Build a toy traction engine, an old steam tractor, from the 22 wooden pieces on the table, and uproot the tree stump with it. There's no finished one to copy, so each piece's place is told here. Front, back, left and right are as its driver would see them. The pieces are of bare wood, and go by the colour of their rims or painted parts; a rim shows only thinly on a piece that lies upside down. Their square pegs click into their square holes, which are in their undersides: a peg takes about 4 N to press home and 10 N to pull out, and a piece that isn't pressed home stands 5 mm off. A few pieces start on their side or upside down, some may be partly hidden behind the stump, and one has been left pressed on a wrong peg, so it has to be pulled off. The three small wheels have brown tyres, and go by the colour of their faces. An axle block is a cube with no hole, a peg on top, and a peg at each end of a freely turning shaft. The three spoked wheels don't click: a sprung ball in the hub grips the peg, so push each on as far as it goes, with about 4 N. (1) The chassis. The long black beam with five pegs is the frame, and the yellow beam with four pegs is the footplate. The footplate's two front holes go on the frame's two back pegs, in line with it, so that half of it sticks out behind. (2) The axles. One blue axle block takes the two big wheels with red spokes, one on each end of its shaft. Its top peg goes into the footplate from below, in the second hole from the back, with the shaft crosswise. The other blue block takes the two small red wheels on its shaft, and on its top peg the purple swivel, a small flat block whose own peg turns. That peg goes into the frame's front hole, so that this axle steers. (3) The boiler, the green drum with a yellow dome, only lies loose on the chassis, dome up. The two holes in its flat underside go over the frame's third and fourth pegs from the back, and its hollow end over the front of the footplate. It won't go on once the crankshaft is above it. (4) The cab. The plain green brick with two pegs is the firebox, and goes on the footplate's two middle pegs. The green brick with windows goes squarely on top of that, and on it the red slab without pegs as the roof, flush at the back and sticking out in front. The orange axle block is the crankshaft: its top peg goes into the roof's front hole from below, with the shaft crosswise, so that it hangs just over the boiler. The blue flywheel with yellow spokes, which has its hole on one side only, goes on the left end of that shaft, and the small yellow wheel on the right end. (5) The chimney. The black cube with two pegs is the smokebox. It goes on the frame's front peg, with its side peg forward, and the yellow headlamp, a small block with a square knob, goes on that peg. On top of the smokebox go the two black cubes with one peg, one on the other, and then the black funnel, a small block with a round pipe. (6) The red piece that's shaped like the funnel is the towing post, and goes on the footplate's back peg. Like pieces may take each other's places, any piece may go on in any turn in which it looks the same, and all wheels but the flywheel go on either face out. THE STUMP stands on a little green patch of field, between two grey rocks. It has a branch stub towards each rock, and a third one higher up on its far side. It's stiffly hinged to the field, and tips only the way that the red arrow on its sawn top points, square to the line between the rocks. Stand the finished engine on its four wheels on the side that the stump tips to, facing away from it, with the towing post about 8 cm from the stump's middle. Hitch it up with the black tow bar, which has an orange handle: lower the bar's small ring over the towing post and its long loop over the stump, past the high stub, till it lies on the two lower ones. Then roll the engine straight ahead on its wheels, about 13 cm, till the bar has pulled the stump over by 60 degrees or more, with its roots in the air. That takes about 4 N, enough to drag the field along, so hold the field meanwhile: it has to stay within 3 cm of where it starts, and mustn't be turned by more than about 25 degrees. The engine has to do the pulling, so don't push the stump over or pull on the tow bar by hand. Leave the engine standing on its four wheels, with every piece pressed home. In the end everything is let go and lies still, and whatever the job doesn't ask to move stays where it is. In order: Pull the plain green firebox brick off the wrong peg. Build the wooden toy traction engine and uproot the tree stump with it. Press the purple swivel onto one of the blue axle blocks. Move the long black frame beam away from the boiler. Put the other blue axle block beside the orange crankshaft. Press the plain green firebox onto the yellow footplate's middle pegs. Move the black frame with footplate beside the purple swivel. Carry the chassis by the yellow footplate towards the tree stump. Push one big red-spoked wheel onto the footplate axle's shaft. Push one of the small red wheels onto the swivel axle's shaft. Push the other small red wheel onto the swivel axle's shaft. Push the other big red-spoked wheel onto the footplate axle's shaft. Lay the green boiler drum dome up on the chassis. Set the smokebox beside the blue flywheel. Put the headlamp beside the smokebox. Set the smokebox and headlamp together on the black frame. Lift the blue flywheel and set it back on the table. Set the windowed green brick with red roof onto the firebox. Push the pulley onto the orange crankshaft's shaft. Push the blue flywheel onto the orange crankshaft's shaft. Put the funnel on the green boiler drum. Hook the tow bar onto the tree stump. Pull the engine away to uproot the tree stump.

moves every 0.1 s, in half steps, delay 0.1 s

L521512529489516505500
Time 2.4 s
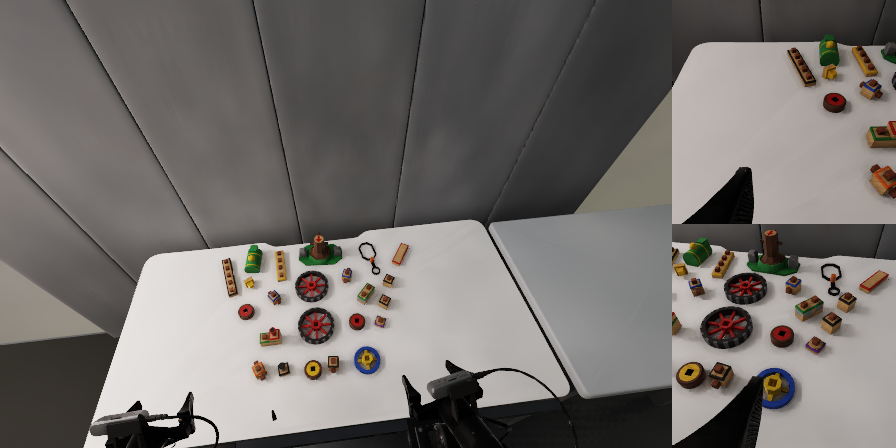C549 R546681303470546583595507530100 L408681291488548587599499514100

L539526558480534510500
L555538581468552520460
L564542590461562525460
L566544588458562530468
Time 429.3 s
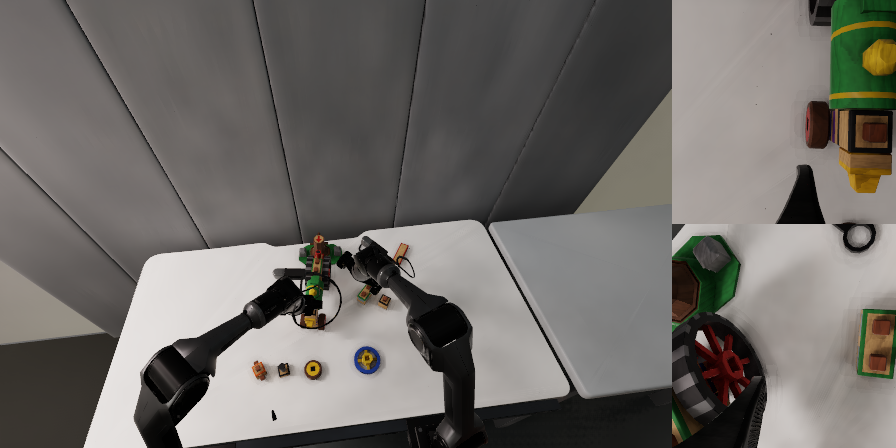C549 R515716383495593537578527444098 L467707356497593536600503499045

R508538387508438497500 L424556535514486512500
R509536388516426498500 L467548516507494507500
R509534395523422501500 L490530507
R507530409530430501500 L500518503
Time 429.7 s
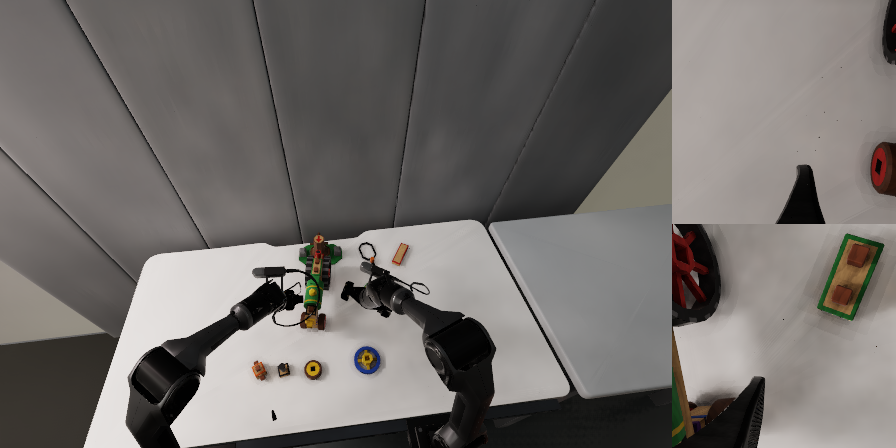C549 R517724364484592536593526475098 L455711362489589544599508509045

R504526423534442500500 L500514500
R506522429536452492500 L500514500
R509522430537458483500 L500512500
R510528407531454471500 L502508499
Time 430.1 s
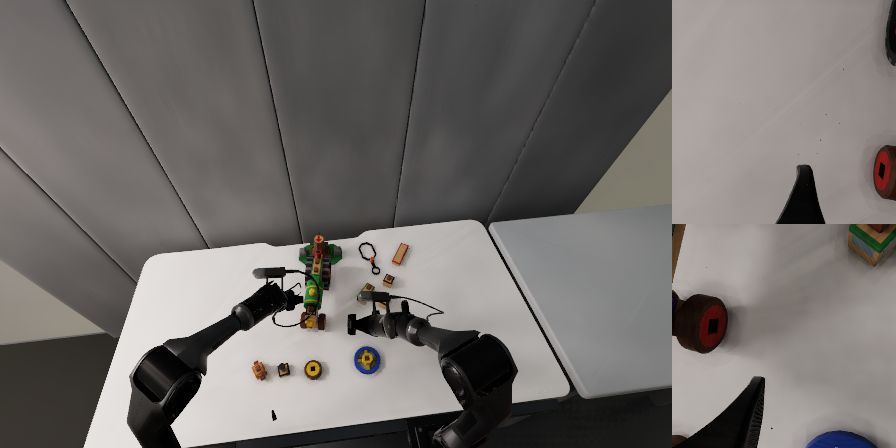C549 R518729349472586543596525513098 L455713362488589545599509510045

R507526407525456473500 L502504499
R512522417516464467500
R517520424507476473500
R519522420501480474500
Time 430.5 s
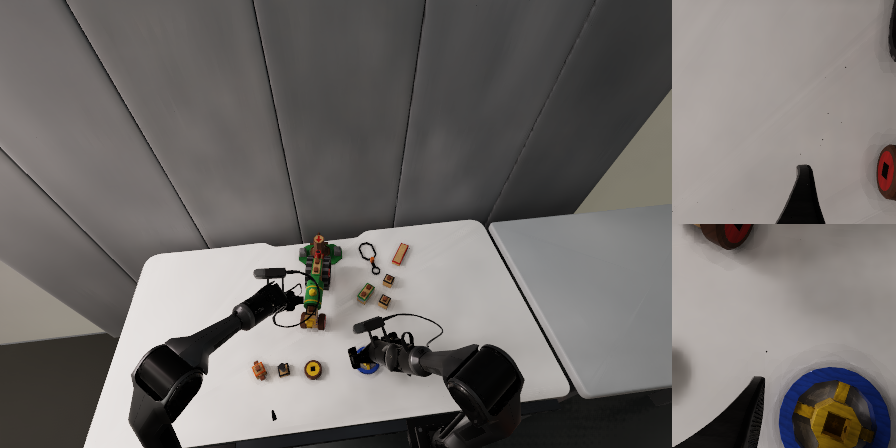C549 R518734335472584546592509539098 L454713362487589544599509509045

R519516440498488484500
R512508469500494493500
R509500491
R507498495
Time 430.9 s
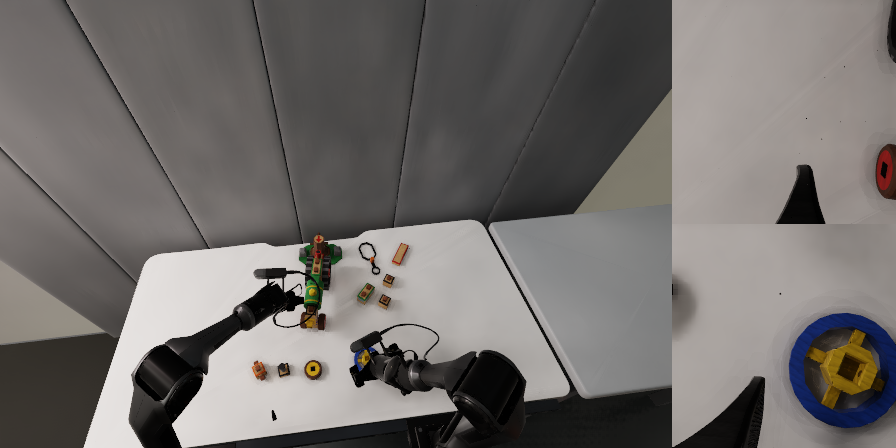C549 R519736327476586544589501547098 L455713362488589544599509509045

R507498495
R507498495
R505500497
R503500498
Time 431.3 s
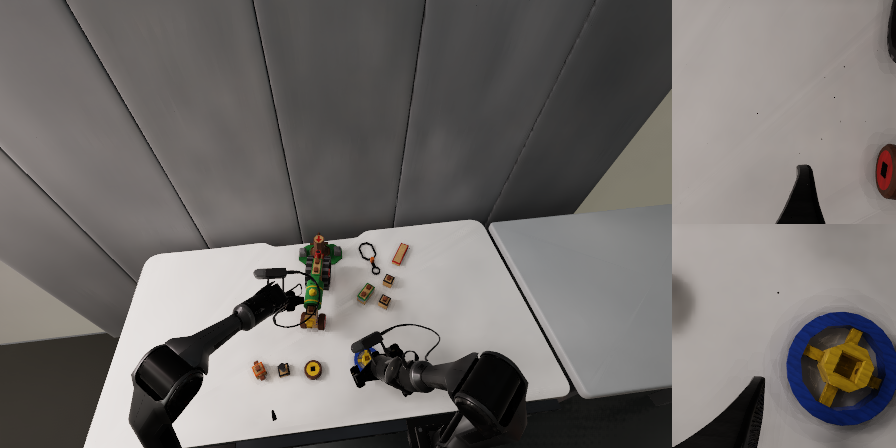C549 R520736326476586545588500547098 L455713362488589544599509509045

hold
hold
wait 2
R497512507
R495522513500502500500
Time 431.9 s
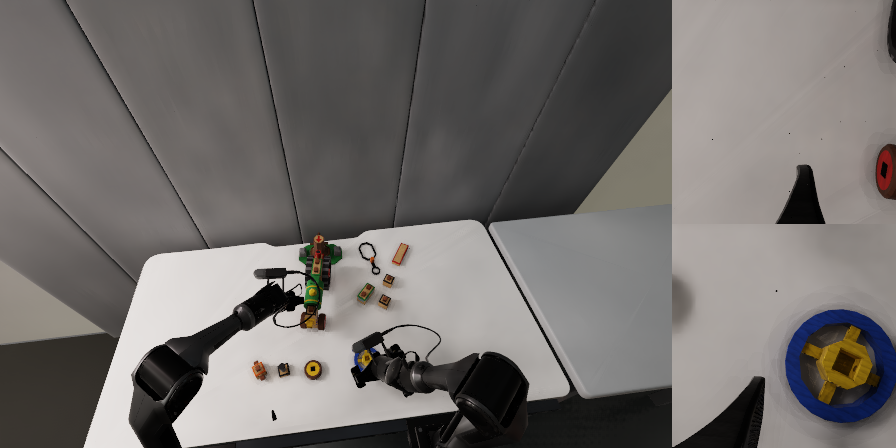C549 R520736326476586545589501546098 L455713362488589544599509509045

R489540523
R486552529
R485546530
R484536529
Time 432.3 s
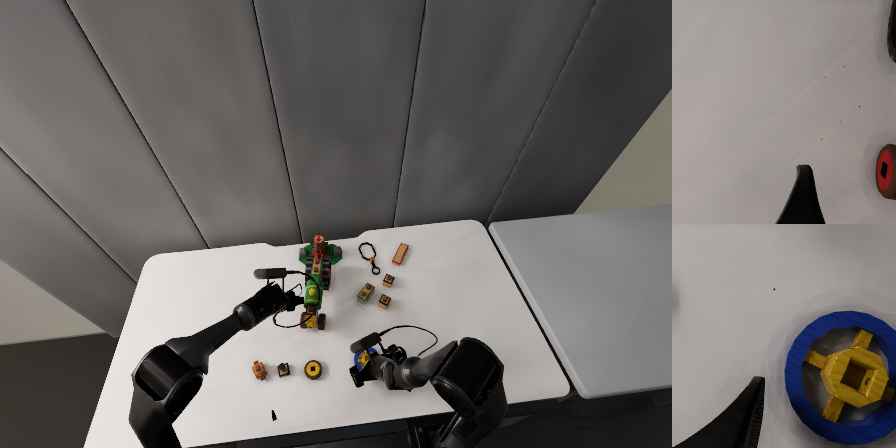C549 R519742328477587544589500546098 L455713362488589544599509509045

R488520521
R492510513
R497506510
R499506508
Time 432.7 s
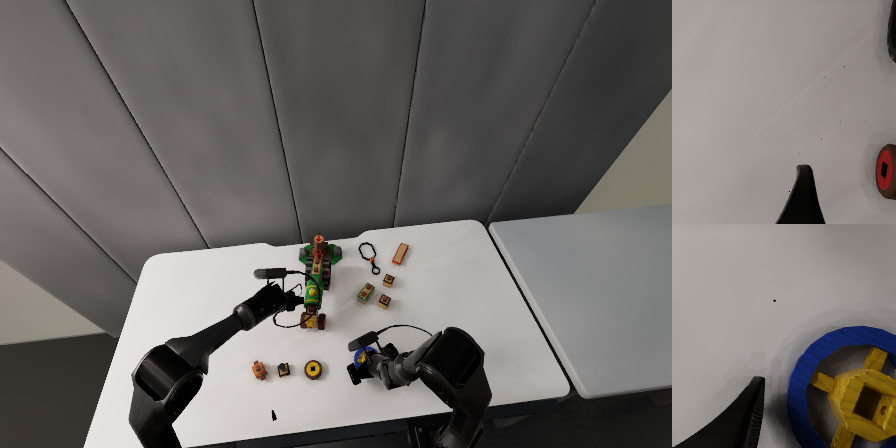C549 R518745330477586545589500546098 L455713362488589544599509509045

R497504507
R497504507
R499502506500500500460
R501502504500500500460
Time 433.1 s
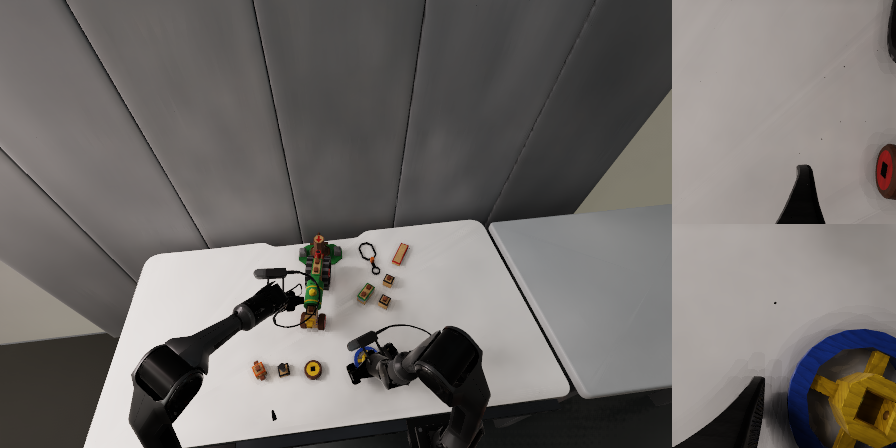C549 R518746331477586545589500546091 L455713362488589544599509509045

R501502502500500500460
R500502500500500500460
R500502500500500500460
R500502500500500500460
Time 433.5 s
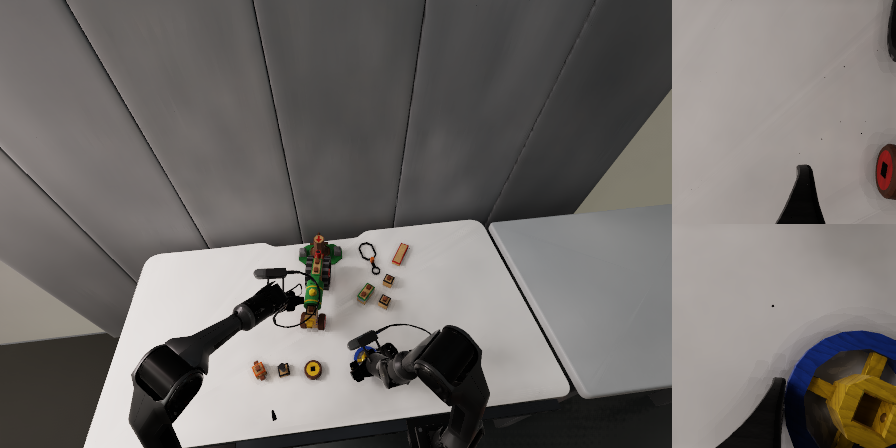C549 R518746331477586545589500546078 L455713362488589544599509509045

hold
hold
hold
hold
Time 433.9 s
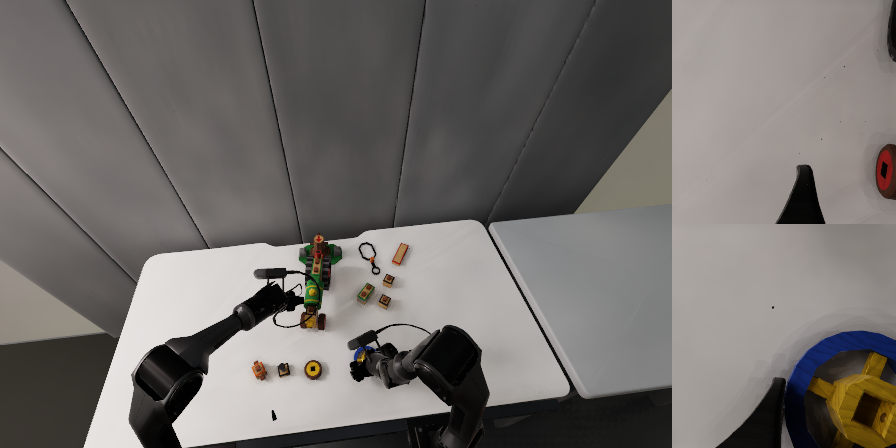C549 R518746332476586545589500546078 L455713362488589544599509509045

R500484497 L522488489491492477500
R500466497 L545476480482482454500
R481446511481524521490 L560466477471470425540
R463432527463548544490 L565454481467462406540
R453434531445570557490 L563450485466458397531
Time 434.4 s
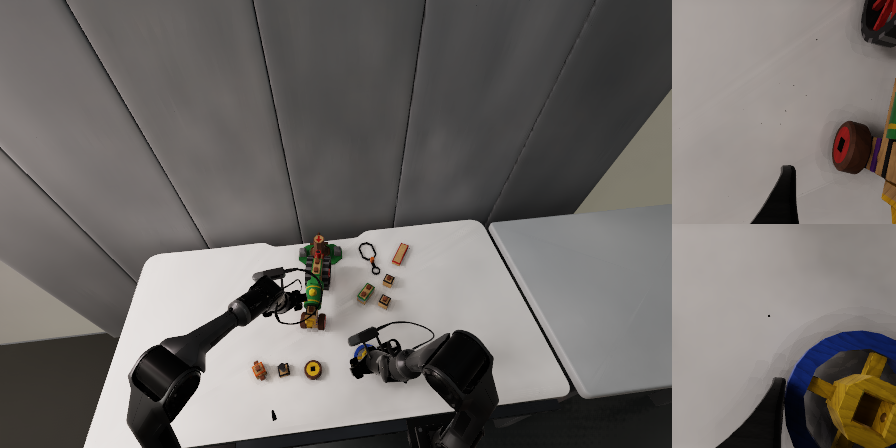C549 R517742333476587542592506539078 L461713358506595532597487521069

R455440523436576558490 L562448487466456394512
R460448513431580554490 L564448486464456395500
R465450510428580551490 L566450482462458395500
R464450508427580549490 L574450484467462406500
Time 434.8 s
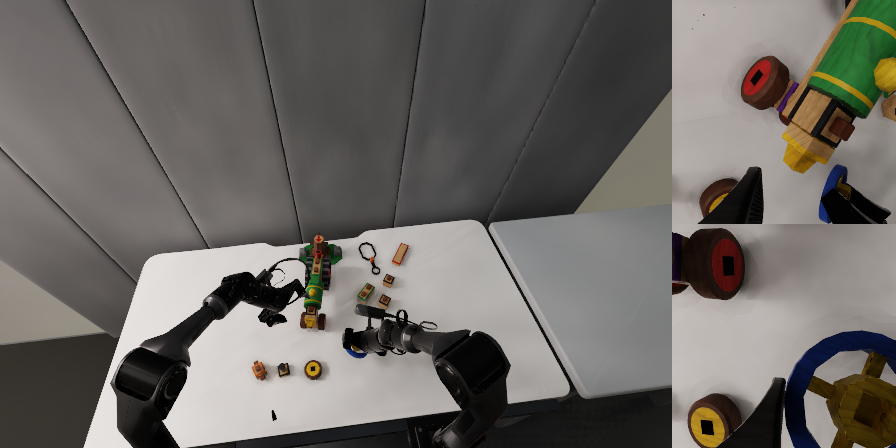C549 R511733339464590526591539488078 L470708355552584518567447553091

R463454507426582551490 L583450482471466415500
R463454507424582552490 L570468494485478444500
R461452508424580552490 L552486507496488471500
R459450512424580552490 L527498510502496489500
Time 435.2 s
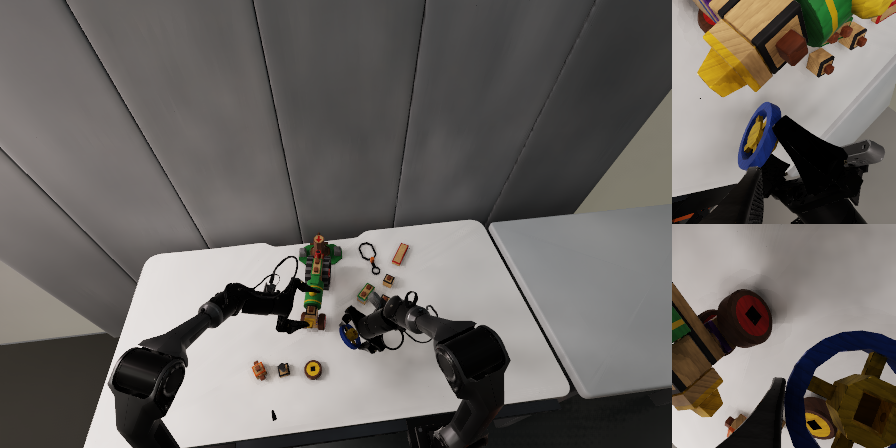C549 R506727343451586512560543432078 L482703353578559519531437571091

R458448513425580553490 L511502509
R459446515425580553490 L503496508
R458442517426580555490 L502494506
R453434524426580555490 L502492506
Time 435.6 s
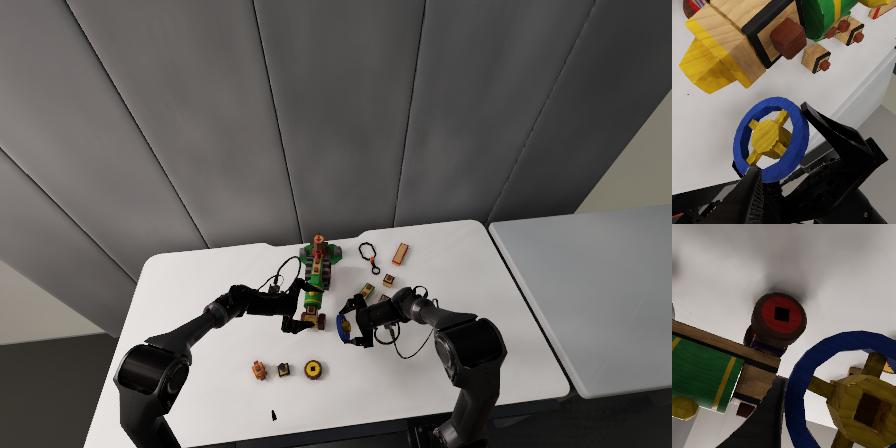C549 R502722346434575507510518402078 L484704353579558520529436572091

R451430528426580558490 L502492506
R451430528437568550490 L502494506
R453430526448556544490 L501496504
R465450513469532529490 L500496503
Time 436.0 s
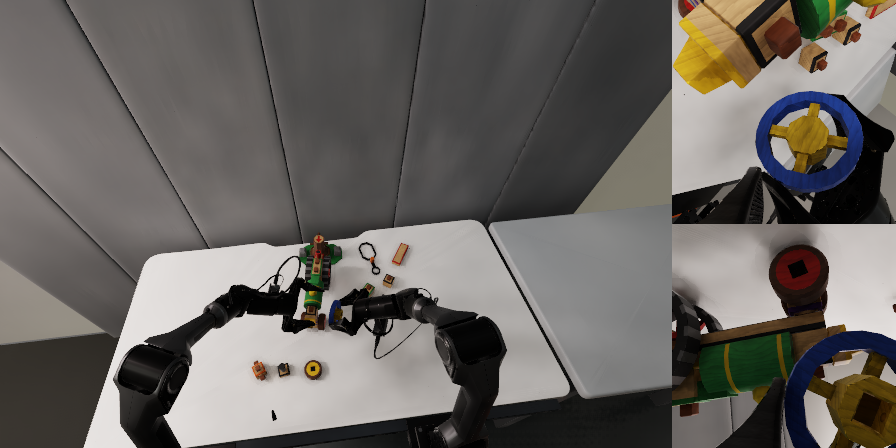C549 R496714352421560515466479408078 L484703353579557520528436571091

R475462503486514518490
R484470499498504511490
R489474498501500509490
R489474498503500508490
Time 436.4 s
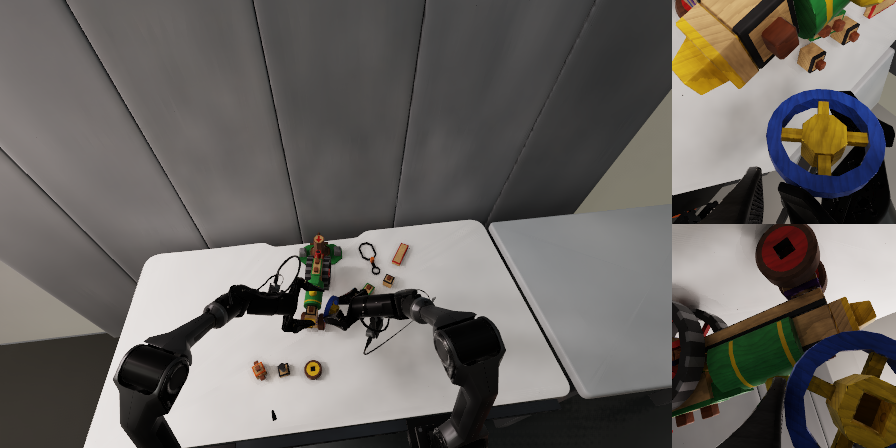C549 R494712353419556517459466415078 L484703353580557521528435571091

R489474495503498508490
R489476495503498508490
R492480496502498506490
R495486496
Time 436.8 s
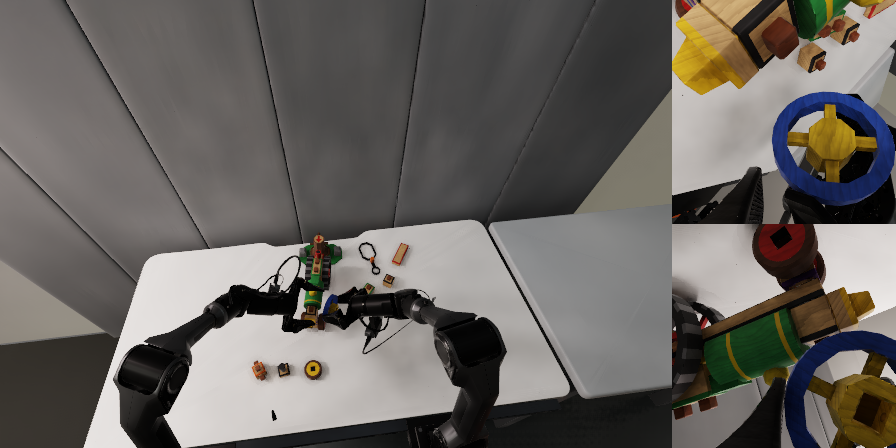C549 R493710353418554518459466415078 L484703353580557521528435571091

R498494497
hold
hold
hold
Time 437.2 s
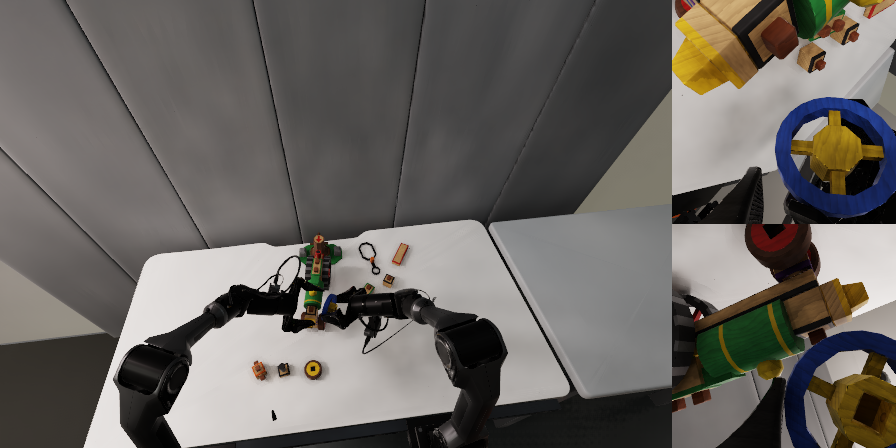C549 R492709353417553518460466415078 L484703354580557521528435571091

hold
L512510503
L526522509
L537532510500498500500
L546538509
L541532505
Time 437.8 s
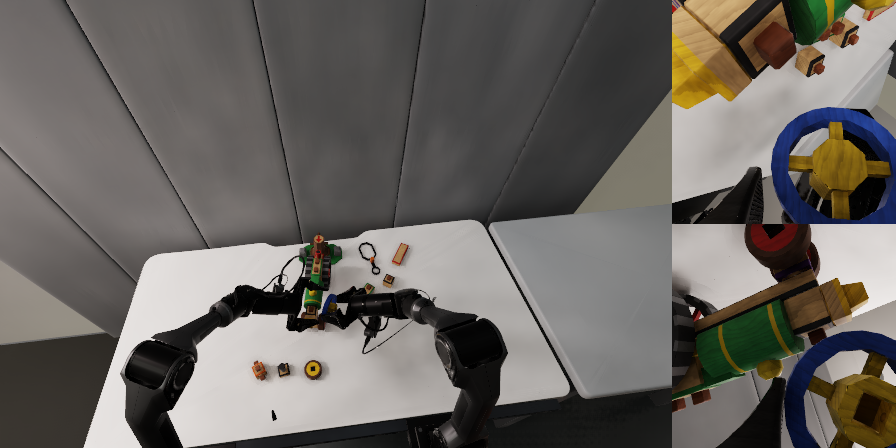C549 R492709353417553518460466415078 L487706355579557522527435571091

L535524504
L521516502
L512510499
L508506497
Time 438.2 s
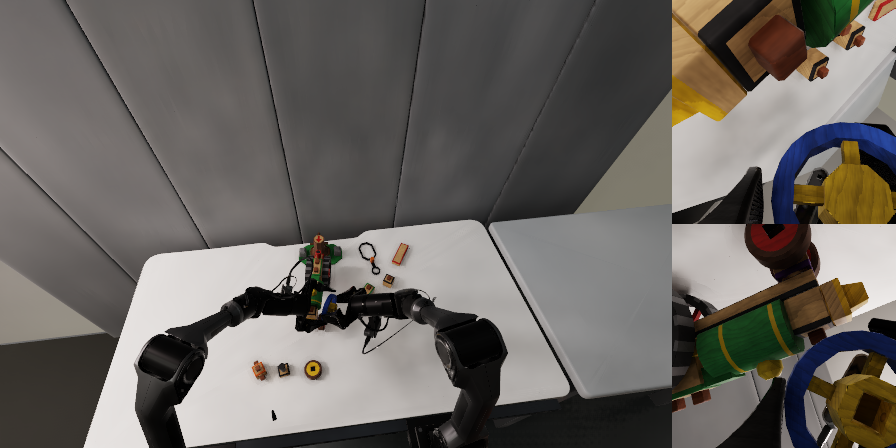C549 R492709353417553518460466415078 L492709356579557522527435571091

L505504497
L507506495
L507506495
L505504497497502500460
L503502498499500498460
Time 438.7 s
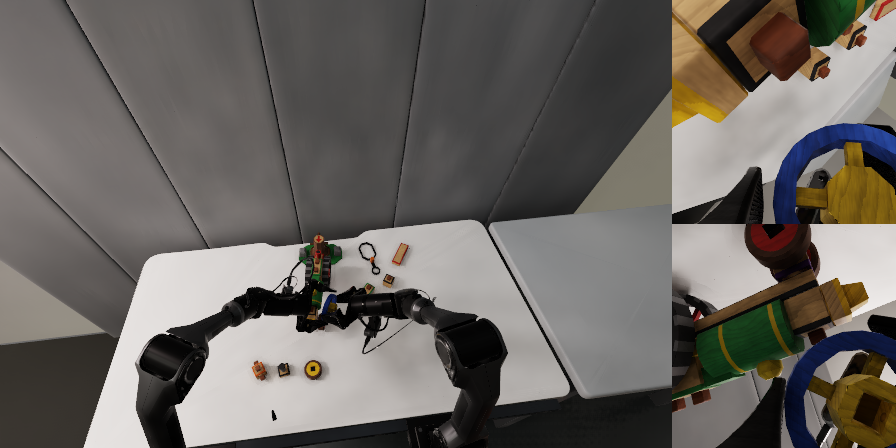C549 R492709353417553518460466415078 L492710356579557522527435571084

L502500499499500498460
L499500498500500500460
L500500497500500500460
hold
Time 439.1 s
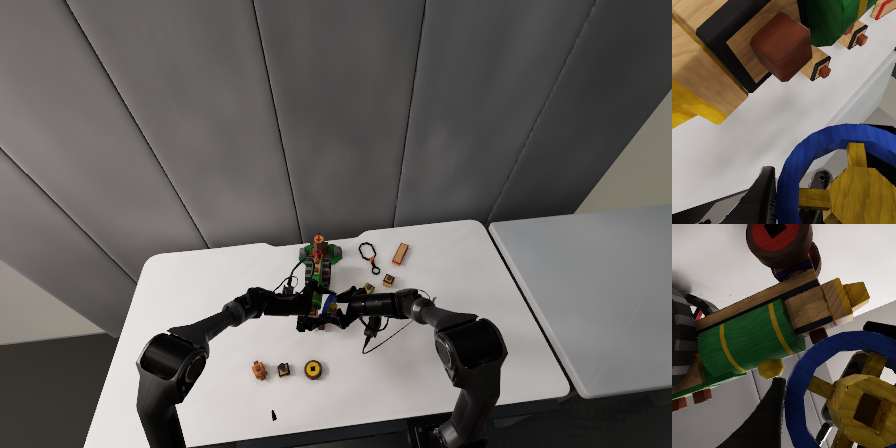C549 R492709353417553518460466415078 L492710356579557522527435571078

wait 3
R500500500500500500514
R500500500500500500514
R500500500500500500512
hold
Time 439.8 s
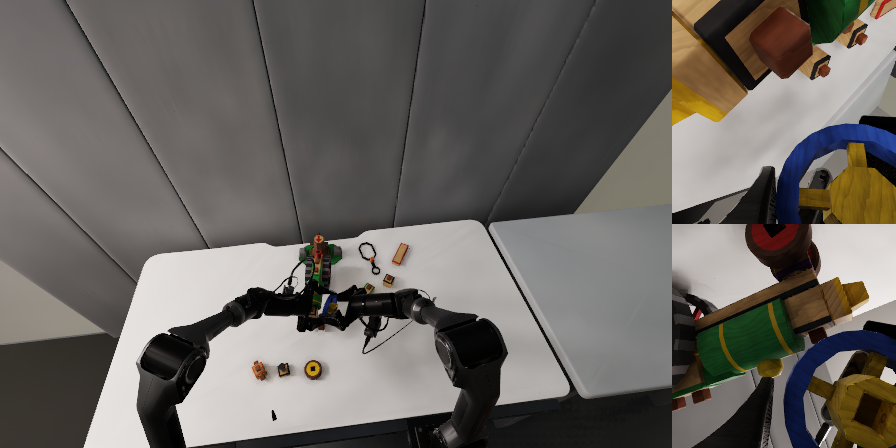C549 R492709353417553518460466415090 L493710356580557522527435571078

hold
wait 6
R515492497
R529484492
R542476487
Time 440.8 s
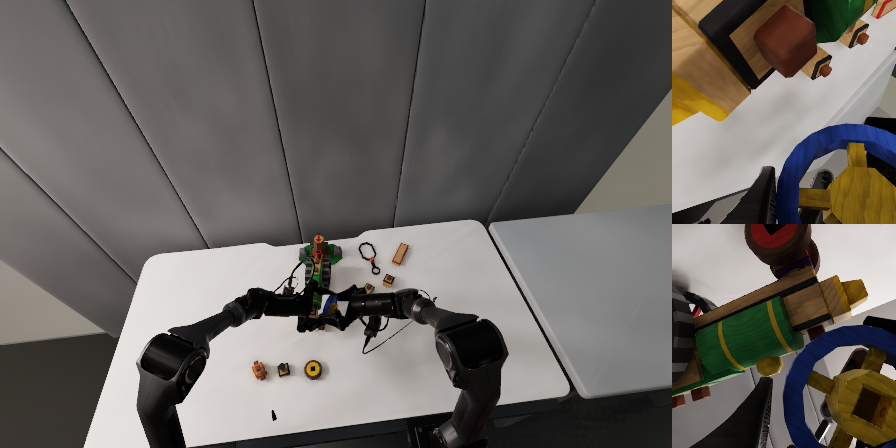C549 R493708353417552518460466415090 L493710356579557522527435571078

R556474485
R569476517499508496500
R578478550500516493500
R587478588502536486500
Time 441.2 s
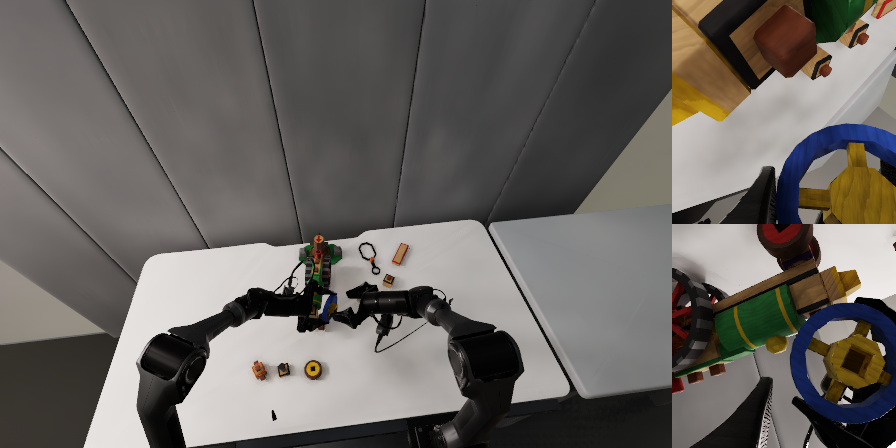C549 R502703354418553521458467416090 L493710356579557522527435571078

R593474613506550481500
R598474627508564477500
R602474633507572475500
R606474635508574477500 L510508483519516513490
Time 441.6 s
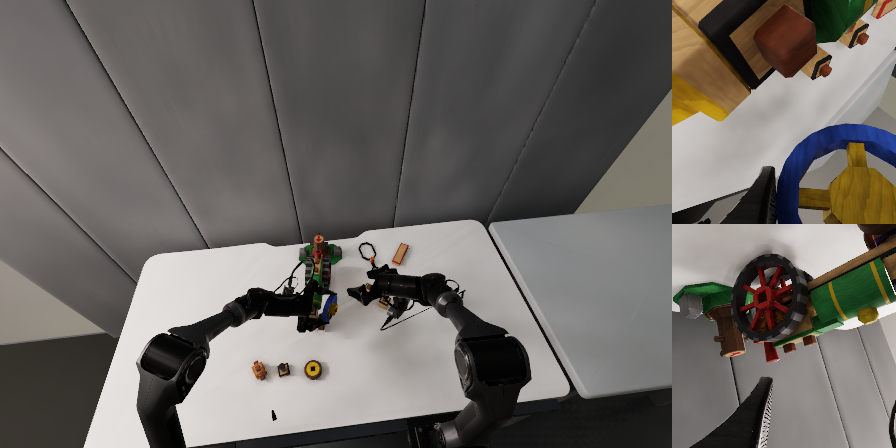C549 R515699370431559542434474429090 L493710356579557522527435571078

R609474636509572479500 L523514464540532525490
R595478616510554483500 L534522451563552541490
R583488596508538487500 L539524448578564550490
R553500558504522492500 L537528452584568556490
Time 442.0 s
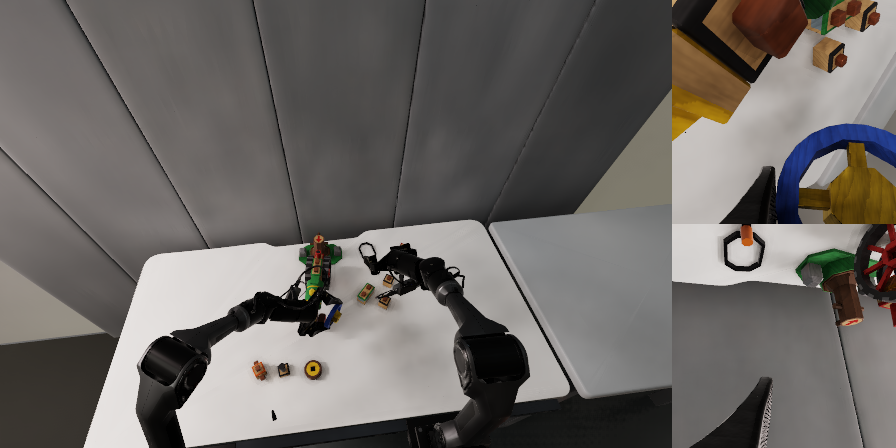C549 R529694390456562565412484455090 L496712351574564521549427549078

R535506532501512494500 L532530455586568559490
R519508516500506497500 L530532459589562559490
R516508513 L530532464592556557490
R515508511 L528532470589548539490
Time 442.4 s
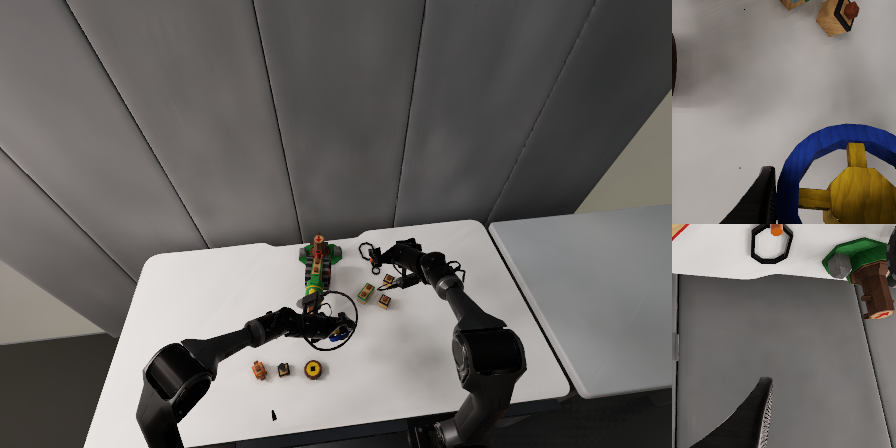C549 R533694394460562568410486460090 L502718342560575527579440490078

R514506512 L520526483575536525490
R511504509 L518514487555528508490
R507502507 L525524480555546505490
R505500504 L534542466562570507490
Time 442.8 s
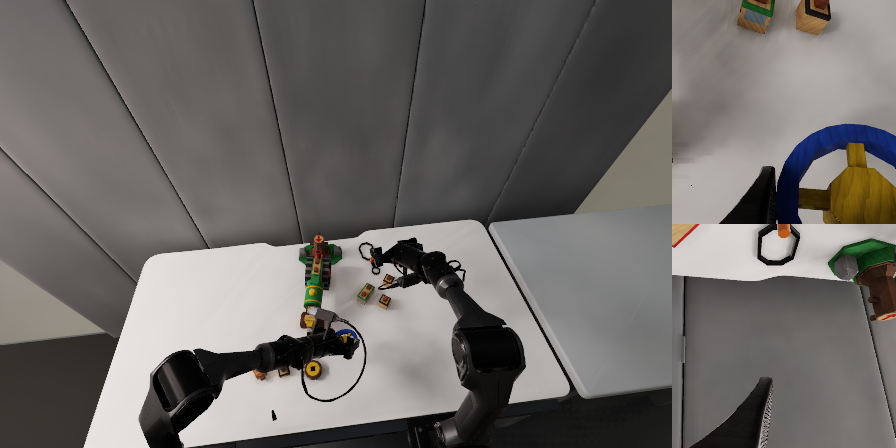C549 R534695395461562568409486461090 L504723338556570544581465452078

L544572449568586516490
L551592437566586520490
L536586457544556513490
L520572480523528505490
